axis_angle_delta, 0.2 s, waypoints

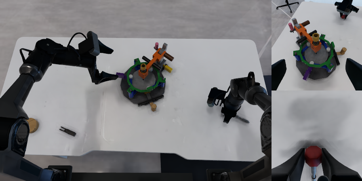R 275 -360 18, -8 -14 -99, 90 -43 -1, 26. L 373 103 226, 18 -80 -57, -98 -22 0, 99. Camera 2 1 852, 40 2 -92, 2 -100 -1

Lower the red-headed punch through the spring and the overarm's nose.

right position: 0.2 0.0 2.1; rotation: -0.38 -0.89 -0.27 0.7; gripper: 0.0
left position: 0.0 0.0 0.0; gripper: 10.0
